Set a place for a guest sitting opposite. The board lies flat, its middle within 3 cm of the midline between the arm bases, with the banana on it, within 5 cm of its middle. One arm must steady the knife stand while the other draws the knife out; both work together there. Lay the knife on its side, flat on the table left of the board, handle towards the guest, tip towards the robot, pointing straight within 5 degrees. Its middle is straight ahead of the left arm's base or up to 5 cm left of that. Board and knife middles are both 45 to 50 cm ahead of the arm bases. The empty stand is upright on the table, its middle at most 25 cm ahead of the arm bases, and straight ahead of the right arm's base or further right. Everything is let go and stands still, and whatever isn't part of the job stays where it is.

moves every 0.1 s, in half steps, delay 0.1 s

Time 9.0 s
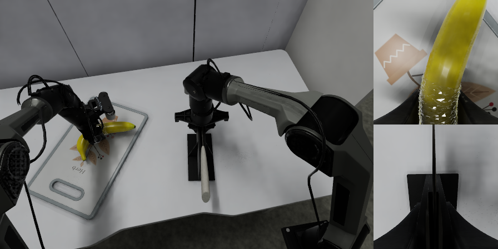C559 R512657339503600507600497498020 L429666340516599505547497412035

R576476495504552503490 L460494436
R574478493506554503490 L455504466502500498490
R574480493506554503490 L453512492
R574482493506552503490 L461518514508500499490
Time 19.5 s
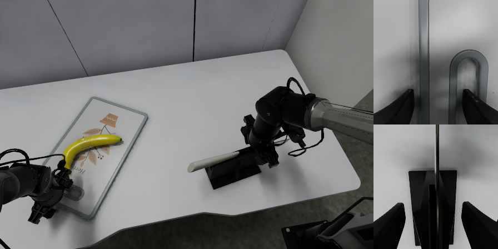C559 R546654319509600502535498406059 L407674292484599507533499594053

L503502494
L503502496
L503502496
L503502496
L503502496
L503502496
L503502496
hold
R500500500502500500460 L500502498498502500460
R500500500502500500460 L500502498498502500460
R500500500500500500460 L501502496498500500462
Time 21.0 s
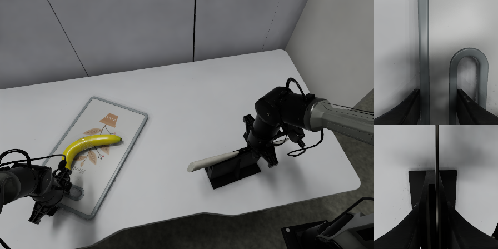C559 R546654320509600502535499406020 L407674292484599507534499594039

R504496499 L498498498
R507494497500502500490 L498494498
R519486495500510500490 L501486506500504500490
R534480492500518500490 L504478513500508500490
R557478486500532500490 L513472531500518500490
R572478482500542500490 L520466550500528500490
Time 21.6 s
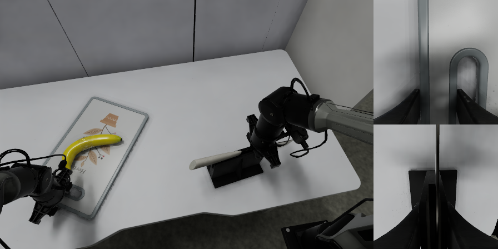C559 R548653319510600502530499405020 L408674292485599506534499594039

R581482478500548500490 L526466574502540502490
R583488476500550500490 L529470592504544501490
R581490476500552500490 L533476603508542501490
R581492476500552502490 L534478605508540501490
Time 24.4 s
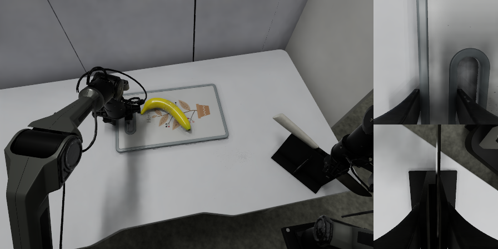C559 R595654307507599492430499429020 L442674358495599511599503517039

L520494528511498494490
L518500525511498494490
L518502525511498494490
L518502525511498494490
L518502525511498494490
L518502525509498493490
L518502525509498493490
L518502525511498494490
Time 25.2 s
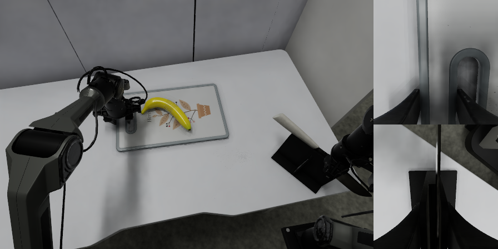C559 R595654307507599492430499429020 L442674358495599511599503516039

L516502523509496493490
L516502523509496493490
L516502523509496493490
L516502523509496493490
L516502523509496493490
L516502523509496493490
L516502523509496493490
L516502523509496493490
L516502523509496493490
L516498523509496493490
L516496523509496493490
L516490523509496493490
L516486523509496493490
L516492523509496493490
L516496523509496493490
L516500523509496493490
L516502523509496493490
L516500523509496493490
L516500523511496494490
L516500523509496493490
L516500523509496493490
L516500523509496493490
L516500523509496493490
L516500523509496493490
L516500523509496493490
L516500523509496493490
L516500523509496493490
L516500523509496493490
L516500523509496493490
L516500523509496493490
L516496523509496493490
L516492523509496493490
L518482525509496493490
L518472527509496493490
L519470530511496494490
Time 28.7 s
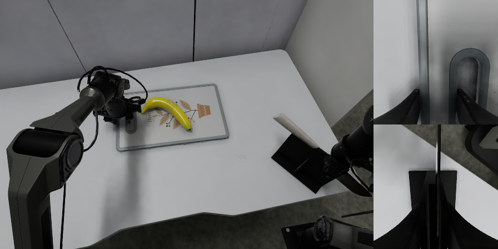C559 R595654307507599492430499429020 L442674359495599511599503516039

L519466532511494494490
L519468532511494494490
L517470529511494494490
L514478527511494494490
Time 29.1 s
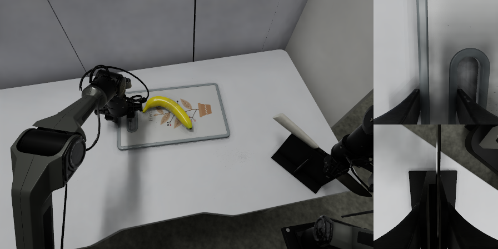C559 R595654307507599492430499429020 L443674360495599511599503515039

L512484524511494494490
L512486524511494494490
L514490525511494494490
L512496524511494494490
L512498524511494494490
L514502525511494494490
L512504524511494494490
L512502524511494494490
L512502526511494494490
L514502525511494494490
L514502525511494494490
L512502524511494494490
L512502524511494494490
L514502525511494494490
L514502525511494494490
L514502525511494494490
L512502524511494494490
L512502524511494494490
L514502525511494494490
L514502525511494494490
L512502524511494494514
L512502524511494494514
L514502525511494494513
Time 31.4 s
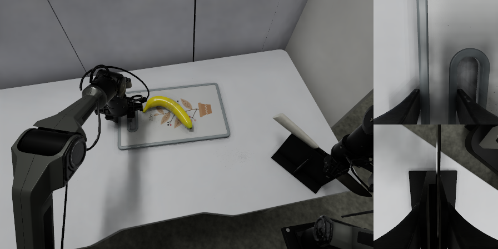C559 R595654307507599492430499429020 L444674361496599513599502516050

L511504518507496493500
L508504512505496497500
L503502507
L501502504
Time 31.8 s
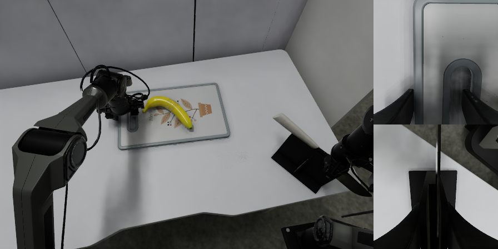C559 R595654307507599492430499429020 L445674363498599516598499518052

L501492504
L502480502
L508452499503500496516
L513422496503500494516
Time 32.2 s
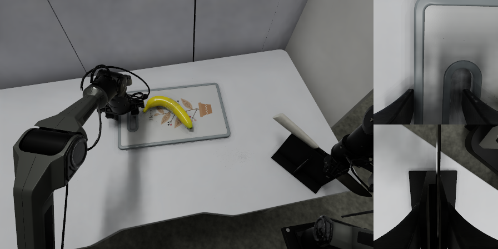C559 R595654307507599492430499429020 L445674363498599516598499519059

L530396493510498490508
L544370493517496483500
L558368492522496479500
L559384488522496477500
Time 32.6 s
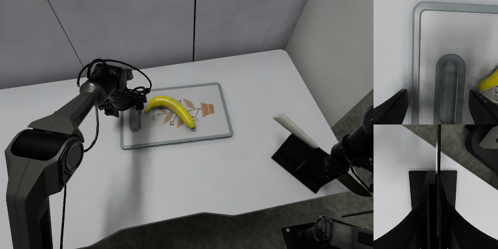C559 R595654307507599492430499429020 L452662362505598521597491520068

L559404486522496477500
L563412487522496477500
L569420488523496476500
L573426488523496474500
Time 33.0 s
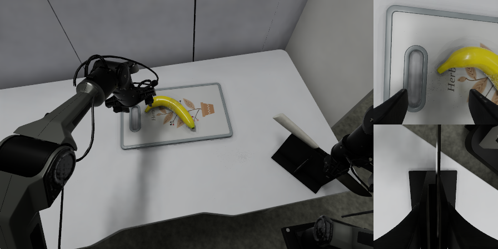C559 R595654307507599492430499429020 L463653360516594529595477521068

L577434489523496474500
L579440489523496474500
L581446488523496474500
L581452488521496471500
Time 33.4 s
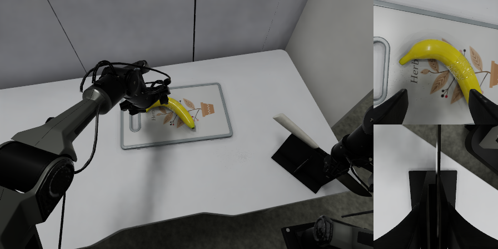C559 R595654307507599492430499429020 L475650358526589537591464520068

L581456488521496471500
L581460490521494471500
L581462490521494473500
L581464490521494473500
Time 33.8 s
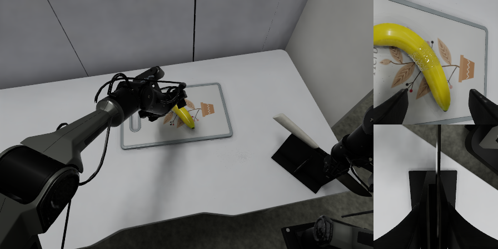C559 R595654307507599492430499429020 L489650356537581545585450520068

L579468487519494473500
L579472487519492471500
L578478485517492473500
L578486485517490473500
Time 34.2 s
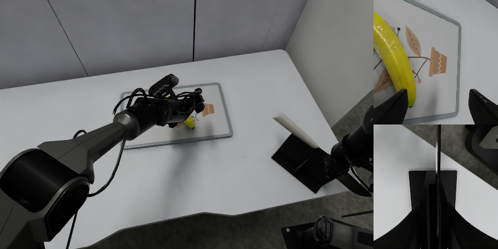C559 R595654307507599492430499429020 L504650353546571553576437518068

L576488481517490473500
L576488481517488473500
L574486480519488473500
L575486479519488471500
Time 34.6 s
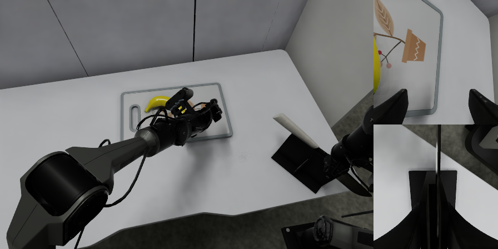C559 R595654307507599492430499429020 L517653349552560561565426518068

L573482476519486471500
L574480474520484469500
L572476470520484469500
L571472468522484467500
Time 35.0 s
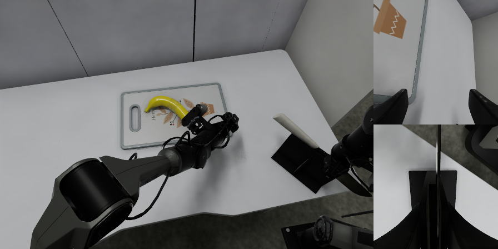C559 R595654307507599492430499429020 L532657343554545571551415515068

L569464465522484465500
L569454465523482463500
L569442463521482461500
L570434461521482459500
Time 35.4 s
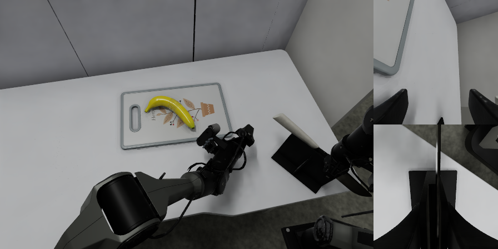C559 R595654307507599492430499429020 L542658337553532579538408511068

L563428462517484458500
L555428465515486462500
L541432475512490468500
L532436481511492473500
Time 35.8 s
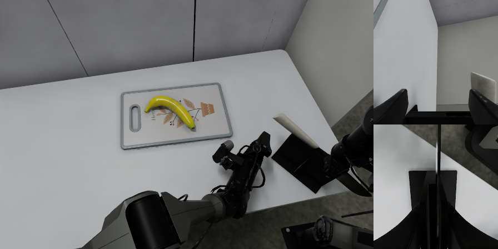C559 R595654307507599492430499429020 L553654329550514585517402506068

L525440484508492475500
L522442488508494479500
L520444489505496481500
L518446491505498483500
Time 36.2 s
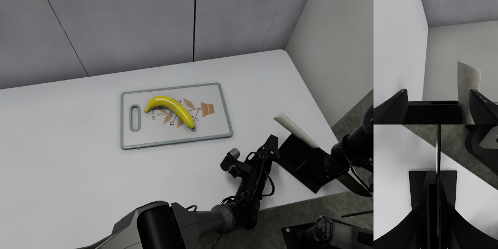C559 R595654307507599492430499429020 L556651325548507588508400504068

L515450495505498485500
L515452495504498487500
L515450495504498487500
L515450495504498487500
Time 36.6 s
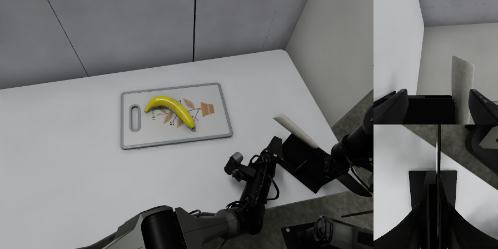C559 R595654307507599492430499429020 L558650324546505588504400504068

L513452496504500489500
L510454500504500490500
L506458503503500492500
L505458505505500493500
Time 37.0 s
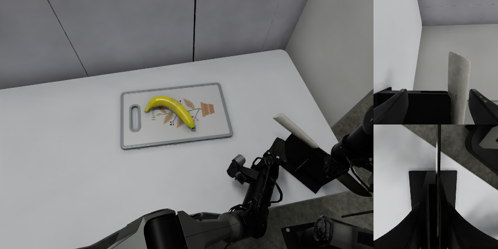C559 R595654307507599492430499429020 L559649323546503589501400503068

L505458505505502495500
L505458505505502495500
L505462505503502494500
L505466505
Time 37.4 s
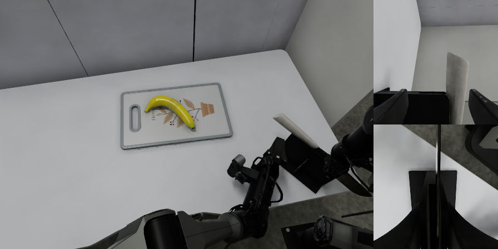C559 R595654307507599492430499429020 L559647323545503589500400503068

L504476503
L502490502
hold
L502504500
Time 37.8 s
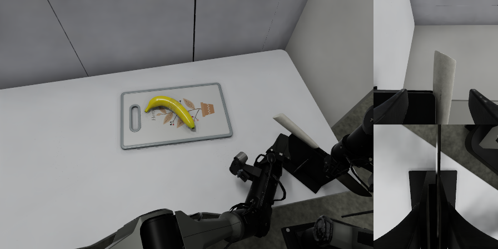C559 R595654307507599492430499429020 L560643323546500589497400501068

L500504500
hold
hold
hold
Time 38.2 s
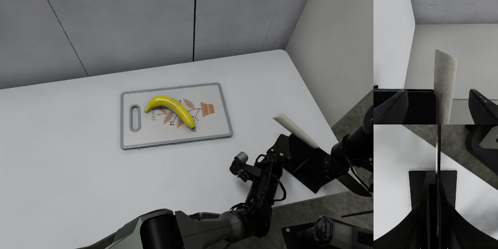C559 R595654307507599492430499429020 L560644323546501589498400502068

L505500507
L508498512
L522492526
L530494540
L533502546
L525512545
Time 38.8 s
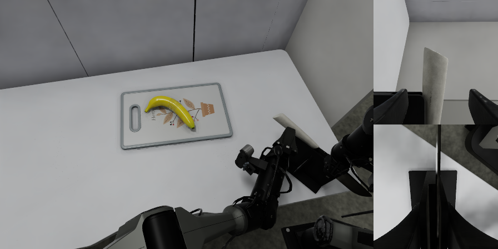C559 R595654307507599492430499429020 L564640327547499588497400500068

L520516538
L514518525
L511518520
L509518518
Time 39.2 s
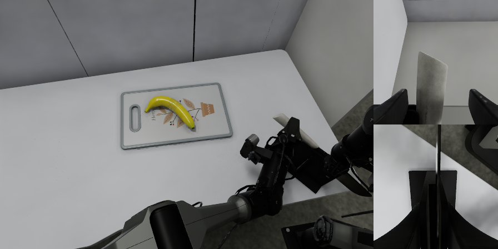C559 R595654307507599492430499429020 L567639333547499588497400500068

L509518518
L507518517
L505518517
L505518515
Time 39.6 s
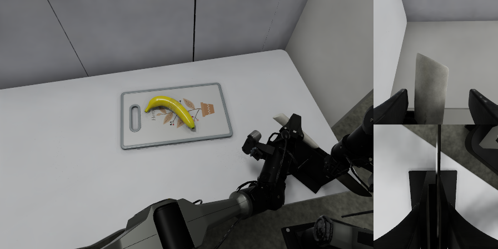C559 R595654307507599492430499429020 L569639336547499588497400500068

L508518514
L507518507
L504518503
L502518500
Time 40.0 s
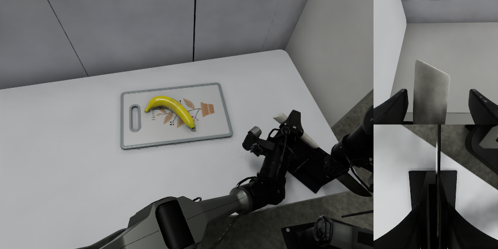C559 R595654307507599492430499429020 L569639338546499589498400500068

L500518498
L500518498
L502518498
L500516498
L500510498
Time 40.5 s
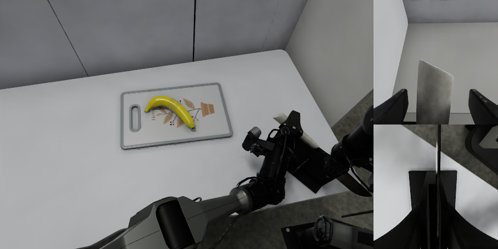C559 R595654307507599492430499429020 L569641338546500589498400501068

hold
hold
hold
L500502498500500500460
L500502498500500500460
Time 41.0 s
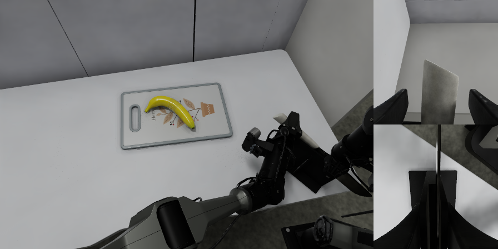C559 R595654307507599492430499429020 L569641338546501589498400502061

L502500498502500500460
L500502498500500500465
L500502498500500500466
L500500500500500500465
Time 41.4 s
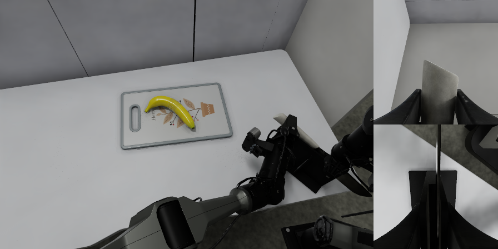C559 R595654307507599492430499429020 L569641338546501589498400502036

L497500504
L492498509
L480494523
L465490537
L450488552
L435484570
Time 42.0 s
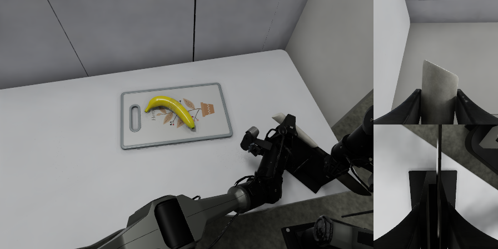C559 R595654307507599492430499429020 L567641340548501588498400502036

L430482575
L428478577
L430474575
L435470570
